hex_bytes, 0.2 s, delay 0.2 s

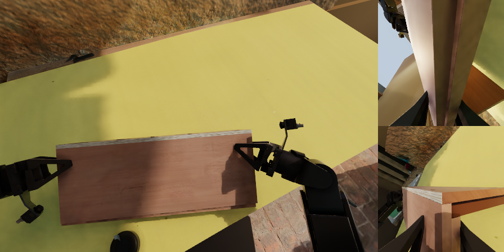R 137 413 174, -85 23 48, 46 77 44, 39. L -302 411 128, 87 27 42, -44 81 39, 31. Base. Camera 519, 0 87 50, 100 0 0

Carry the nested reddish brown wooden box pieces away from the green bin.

9158657187D983C7FEFFF72E77995782B82D823FFF800800800
